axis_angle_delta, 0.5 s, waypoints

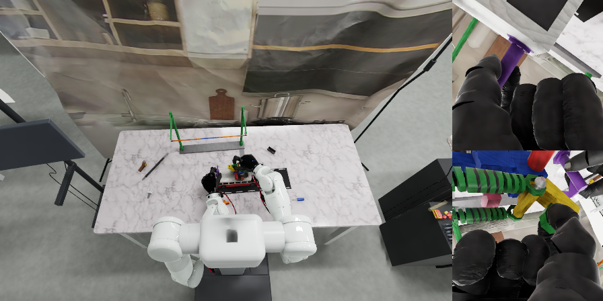R 446 -24 199, -7 87 -49, -100 -5 6, 8, tips 11 -153 191, -3 -156 182, -12 -132 120, 20 -127 119, 24 -145 107. L 447 63 125, 76 -63 -18, 64 77 1, 12, tips -6 148 204, -3 161 189, -15 134 118, 3 130 110, 11 131 104. Camera -185 2 1382, 52 1 -85, -2 -100 -2

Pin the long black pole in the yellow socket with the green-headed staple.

right position: 0.1 -1.2 0.6; rotation: -0.78 0.02 -0.62 0.2; gripper: 0.0; thumb: 0.0 0.0 0.0; ring: 0.0 0.0 0.0
left position: 0.0 -0.1 0.0; gripper: 0.0; thumb: 0.0 0.0 0.0; index: 0.0 0.0 0.0; ring: 0.0 0.0 0.0
